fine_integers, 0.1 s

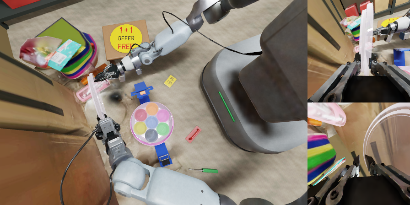R 585 -382 228, 100 9 0, -8 92 37, 18. L 593 -180 317, 21 -84 -49, -95 -7 -29, 15. Camera 418 -16 937, -8 -19 -98, -92 39 0
58468,-38150,22782,2342,15700,3678,1800,59311,-17963,31734,15956,-17448,12170,1545

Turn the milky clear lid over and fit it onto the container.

58477,-38021,22881,2351,15698,3671,2022,59317,-17964,31744,15929,-17449,12165,0
